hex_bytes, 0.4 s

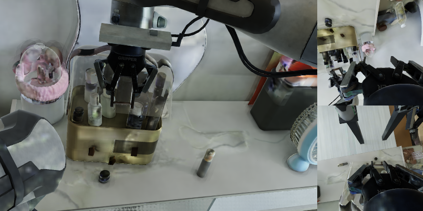R 10 484 536, 3 93 -38, -100 1 -6, 41. L -193 509 413, -24 37 90, -97 -20 -17, 88. Camera 751, 13 66 74, 98 -19 0

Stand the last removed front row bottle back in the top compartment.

7FE8007FB800800800FEF7FD7FC7FF800800800009
